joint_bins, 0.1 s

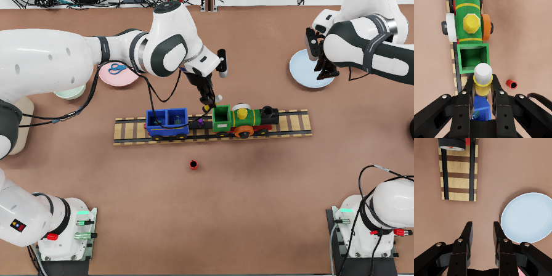R joints -1 -12 21 -135 5 124 -79, 444 -362 243, 0 -1 -100, 100 10 0, 31. L joints -32 15 -20 -111 -22 129 51, 353 2 219, -23 -30 -93, -97 1 23, 26. Camera -94 16 1035, 36 1 -93, -1 -100 -1

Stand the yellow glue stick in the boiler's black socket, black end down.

128 128 128 128 128 128 128 90 129 130 126 129 123 134 134 0
